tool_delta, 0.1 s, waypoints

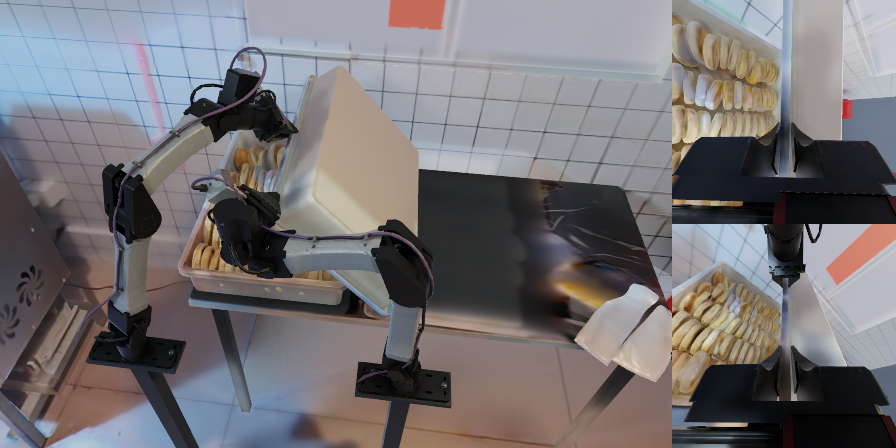R -134 759 802, 12 1 99, 74 -67 -8, 14. L -106 759 1041, 53 49 70, 73 -68 -7, 14. Camera 1081, 0 72 69, 100 -1 0

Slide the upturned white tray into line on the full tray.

R503500500500500501529 L499499500500497500486
